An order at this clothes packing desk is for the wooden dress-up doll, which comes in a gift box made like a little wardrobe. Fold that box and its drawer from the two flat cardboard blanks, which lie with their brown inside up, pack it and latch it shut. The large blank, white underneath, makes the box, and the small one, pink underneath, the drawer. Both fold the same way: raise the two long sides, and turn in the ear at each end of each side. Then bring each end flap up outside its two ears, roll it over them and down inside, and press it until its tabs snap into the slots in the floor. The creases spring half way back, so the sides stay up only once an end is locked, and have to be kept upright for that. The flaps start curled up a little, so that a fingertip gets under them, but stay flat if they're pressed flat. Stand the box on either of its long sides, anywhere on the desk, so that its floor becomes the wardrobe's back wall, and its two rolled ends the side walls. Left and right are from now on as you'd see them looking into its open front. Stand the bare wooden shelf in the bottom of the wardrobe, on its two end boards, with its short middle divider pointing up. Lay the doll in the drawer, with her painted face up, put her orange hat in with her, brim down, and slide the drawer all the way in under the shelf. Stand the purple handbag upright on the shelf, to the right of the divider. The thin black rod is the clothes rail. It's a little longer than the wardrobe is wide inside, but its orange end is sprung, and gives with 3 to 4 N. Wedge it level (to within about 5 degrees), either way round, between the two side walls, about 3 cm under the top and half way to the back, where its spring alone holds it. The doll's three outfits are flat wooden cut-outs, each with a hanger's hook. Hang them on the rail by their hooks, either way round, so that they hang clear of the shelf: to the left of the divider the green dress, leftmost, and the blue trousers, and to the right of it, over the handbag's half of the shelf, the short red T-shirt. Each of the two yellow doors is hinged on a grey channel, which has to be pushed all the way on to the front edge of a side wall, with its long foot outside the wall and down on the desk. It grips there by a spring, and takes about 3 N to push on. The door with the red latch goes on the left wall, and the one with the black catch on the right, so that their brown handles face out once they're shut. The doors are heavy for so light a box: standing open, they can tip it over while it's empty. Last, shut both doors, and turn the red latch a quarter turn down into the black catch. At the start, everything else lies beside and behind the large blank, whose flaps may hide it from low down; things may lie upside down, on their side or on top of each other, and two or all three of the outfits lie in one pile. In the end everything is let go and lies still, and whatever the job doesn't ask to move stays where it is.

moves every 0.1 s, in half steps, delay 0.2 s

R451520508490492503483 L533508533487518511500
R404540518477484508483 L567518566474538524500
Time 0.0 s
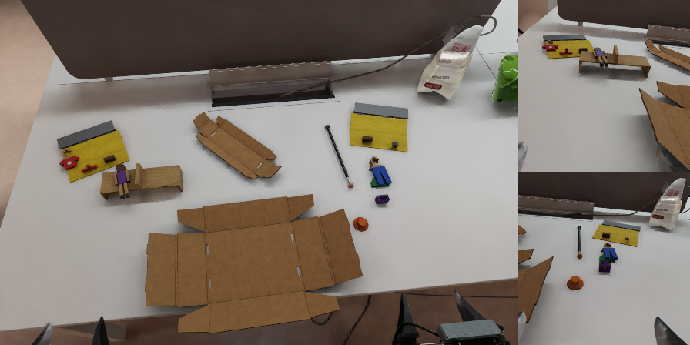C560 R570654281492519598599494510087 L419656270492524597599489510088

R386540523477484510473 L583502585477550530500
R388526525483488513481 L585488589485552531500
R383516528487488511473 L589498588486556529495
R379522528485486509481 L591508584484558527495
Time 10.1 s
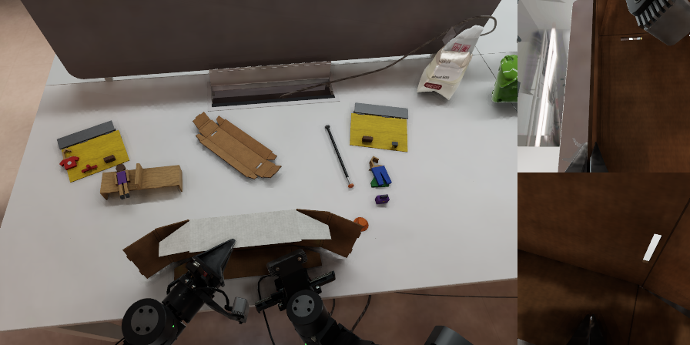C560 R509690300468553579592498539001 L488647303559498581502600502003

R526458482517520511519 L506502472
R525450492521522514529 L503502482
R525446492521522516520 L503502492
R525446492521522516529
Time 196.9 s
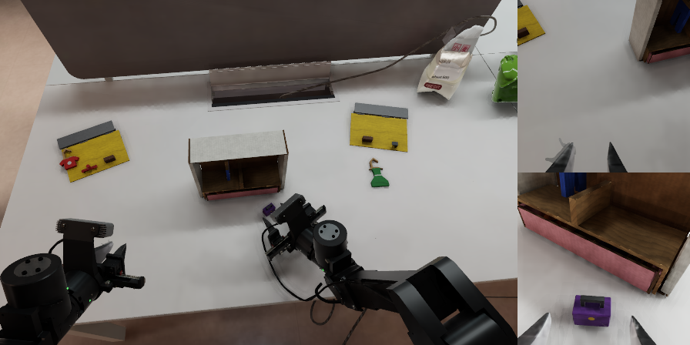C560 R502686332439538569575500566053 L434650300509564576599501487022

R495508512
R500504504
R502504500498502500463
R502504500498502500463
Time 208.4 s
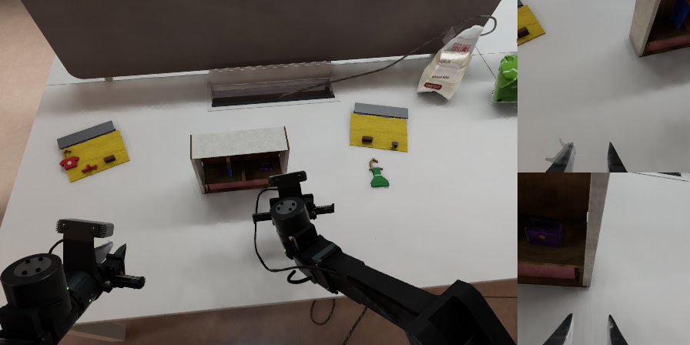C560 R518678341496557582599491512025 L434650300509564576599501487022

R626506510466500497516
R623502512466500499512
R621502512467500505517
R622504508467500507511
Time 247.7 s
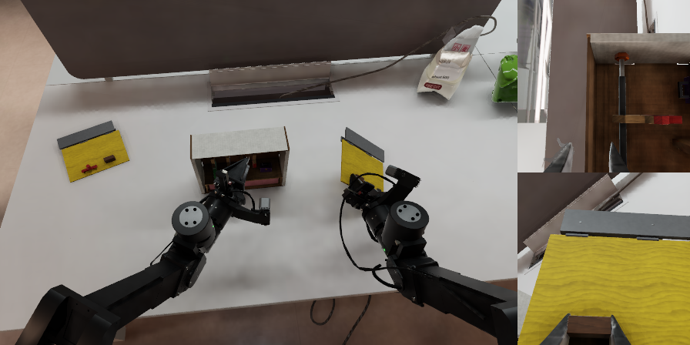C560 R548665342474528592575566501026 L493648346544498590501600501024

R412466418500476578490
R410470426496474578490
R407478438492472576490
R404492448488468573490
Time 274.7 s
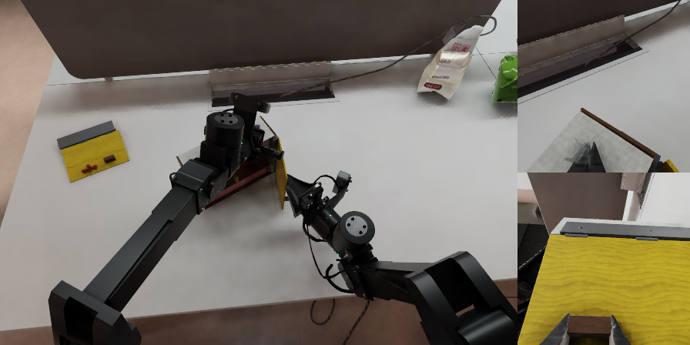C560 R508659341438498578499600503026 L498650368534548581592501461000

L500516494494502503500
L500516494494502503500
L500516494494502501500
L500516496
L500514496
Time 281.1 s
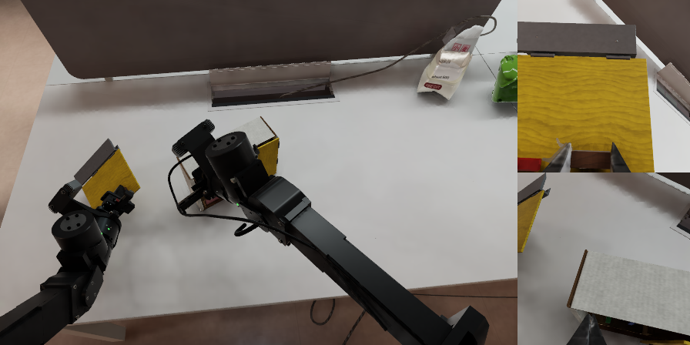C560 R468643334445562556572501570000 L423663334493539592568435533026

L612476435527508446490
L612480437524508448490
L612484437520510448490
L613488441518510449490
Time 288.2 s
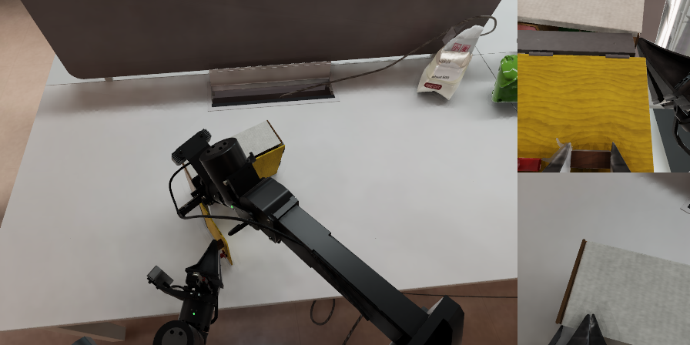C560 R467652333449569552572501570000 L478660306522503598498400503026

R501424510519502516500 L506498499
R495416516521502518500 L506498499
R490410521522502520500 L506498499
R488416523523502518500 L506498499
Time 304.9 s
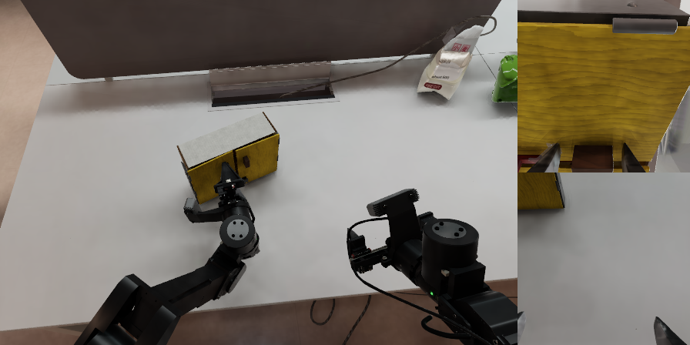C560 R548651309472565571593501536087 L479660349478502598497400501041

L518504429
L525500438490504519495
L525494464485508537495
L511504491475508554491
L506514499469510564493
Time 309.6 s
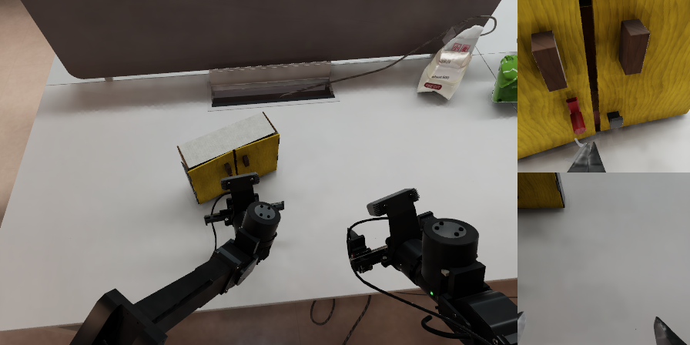C560 R548651310472565571593501536087 L483676343479542588597502522000

L480496526
L491502513
L509508507
L519504510
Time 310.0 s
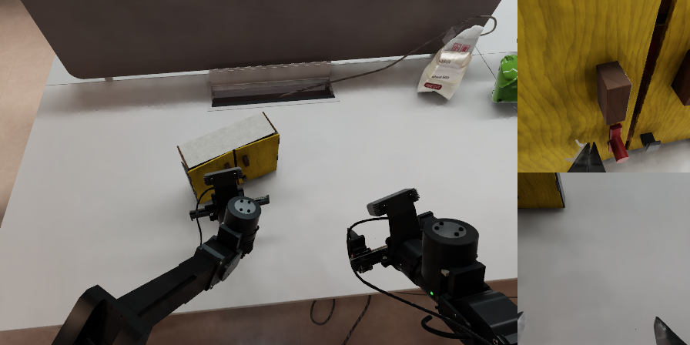C560 R548651310472565571593501536087 L476674346478540589597500523000

L523504510
L521506508
L517512507
L517516507
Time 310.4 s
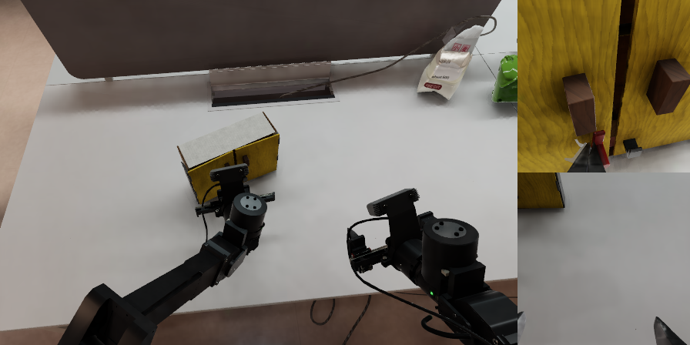C560 R548651310472565571593501536087 L480673348480540590598500522000

L513522507
L510526505
L506530502
L504532500
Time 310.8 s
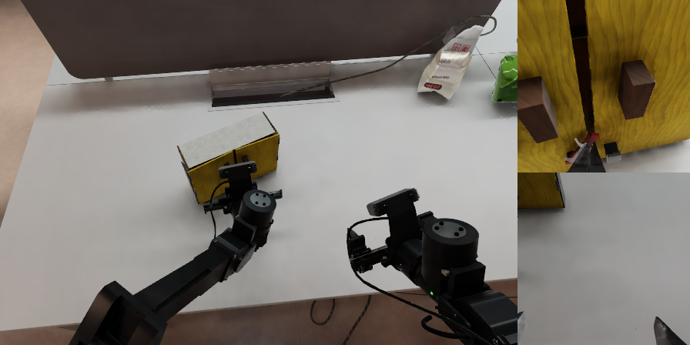C560 R548651310472565571593501536087 L484674350480539590598500522000

L498524500
L496514500
L496492500
L496474500
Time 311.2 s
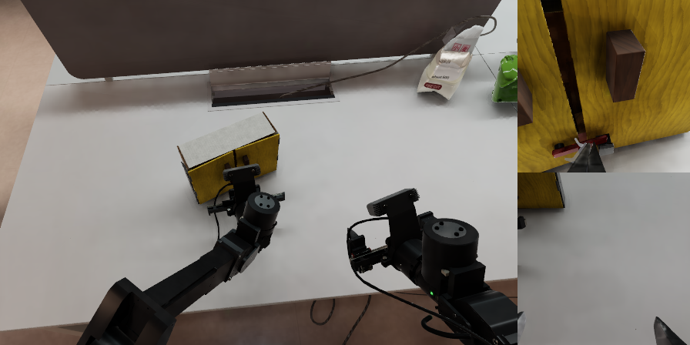C560 R548651310472565571593501536087 L486677350480540589598501522000

L496478500
L496484500
L496498500
L496500500
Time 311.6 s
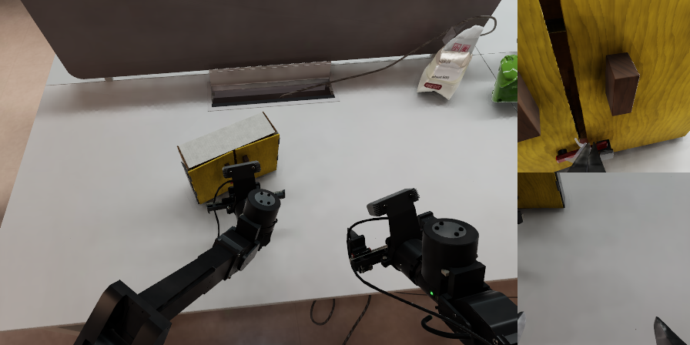C560 R548651310472565571593501536087 L486675350480541589598501522000

L496500500
L496500500
hold
hold
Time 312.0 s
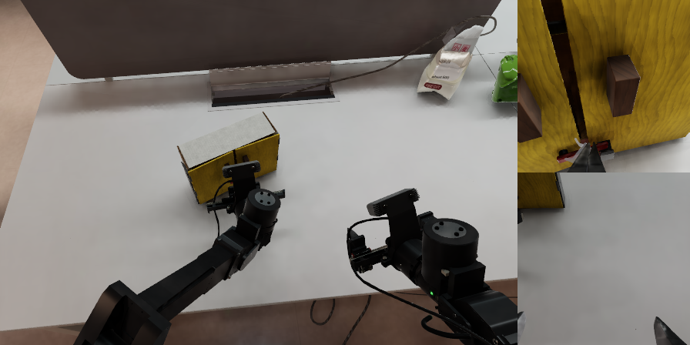C560 R548651310472565571593501536087 L485675350479541589598501522000

hold
hold
L517496463500500498514
L534490427498500498505
L501474416492506501510
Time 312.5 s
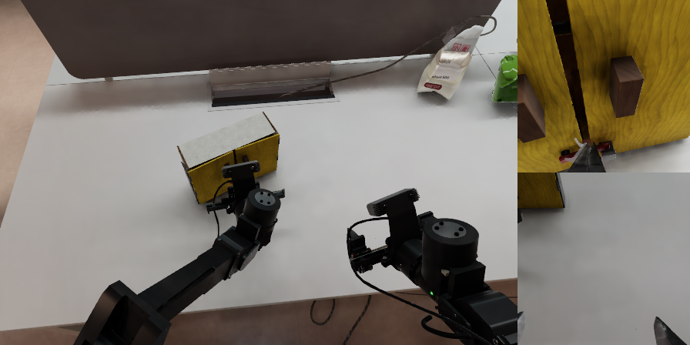C560 R548651310472565571593501536087 L485675349478541589597502523001

L450466424486512503507
L403462438484512503522
L395466439482516504516
L403468434480522504524
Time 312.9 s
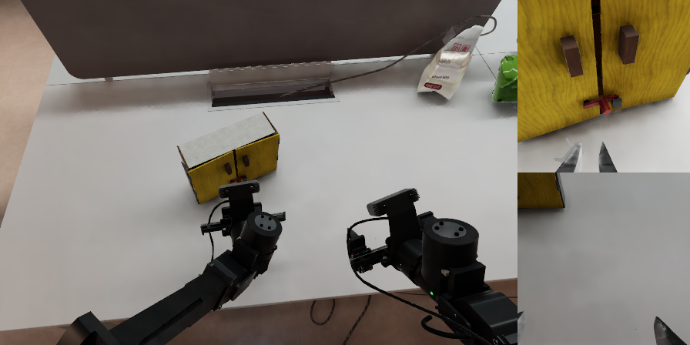C560 R548651310472565571593501536087 L482669333482546587598503519016

L407470432480524502516
L405470432482524502523
L405472432482524502516
L405472430484524501524
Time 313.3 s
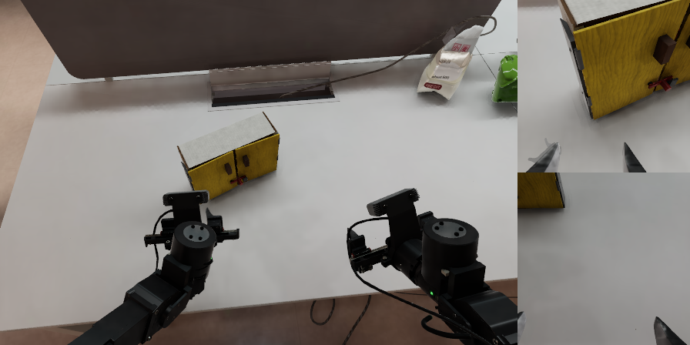C560 R548651310472565571593501536087 L464661322489553584599505510042

L408474428484524499516
L410476428486526497523
L410476426488526497516
L450492454490520497509
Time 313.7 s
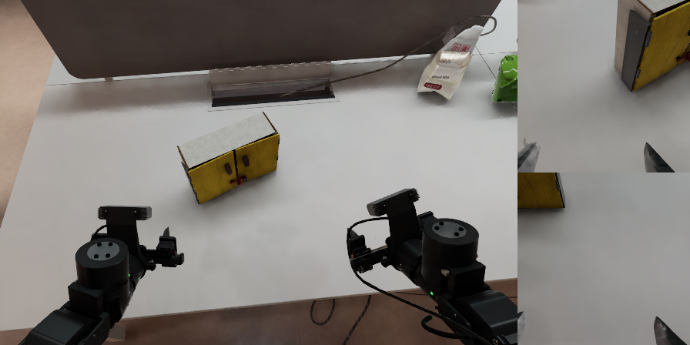C560 R548651310472565571593501536087 L442652308501561580600503497075

L492508479494514500500
L512514495496510500500
L506508499
L506506500
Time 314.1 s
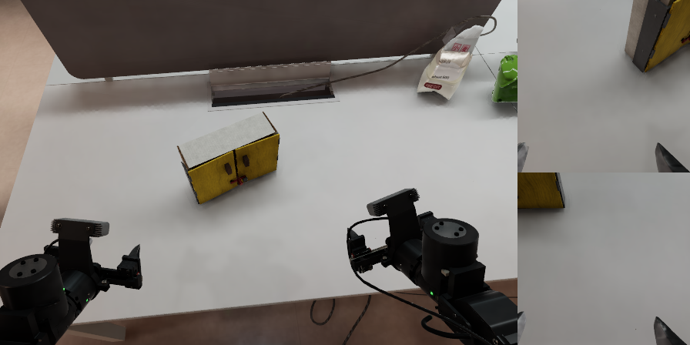C560 R548651310472565571593501536087 L432649300507563577599501489087

L506506500
L504506500
hold
hold
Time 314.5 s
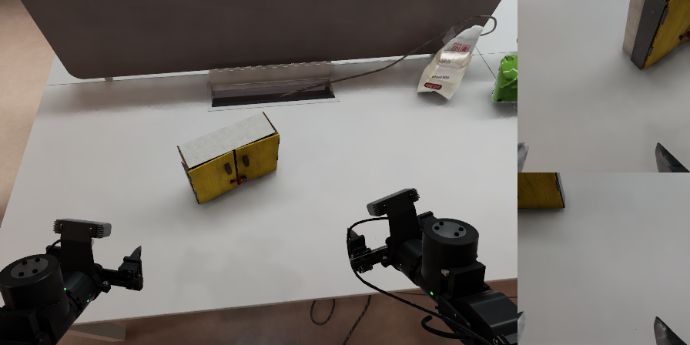C560 R548651310472565571593501536087 L433650300508564577599501488087

hold
hold
hold
hold
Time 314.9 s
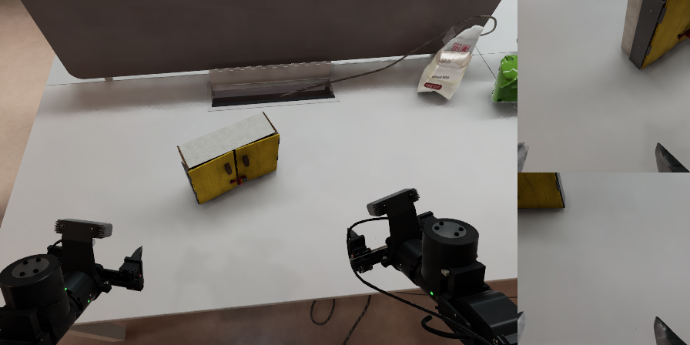C560 R548651310472565571593501536087 L433650300509564577599501487087

hold
hold
hold
hold
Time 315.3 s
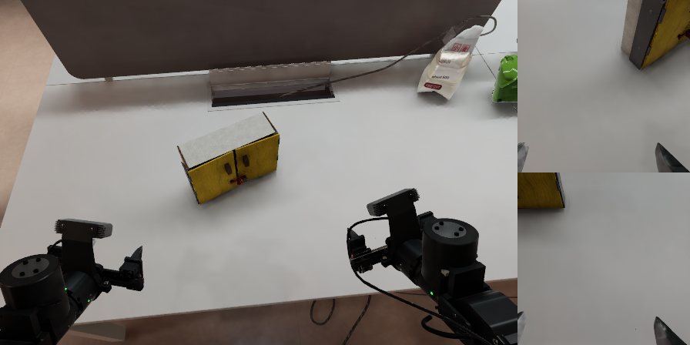C560 R548651310472565571593501536087 L433650300509564577599501487087

hold
hold
hold
hold
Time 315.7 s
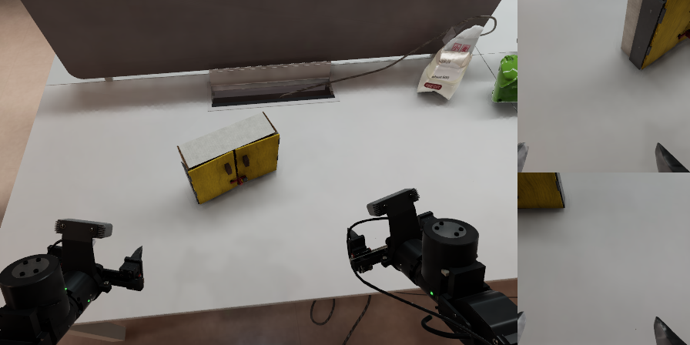C560 R548651310472565571593501536087 L433650300509564577599501487087

done
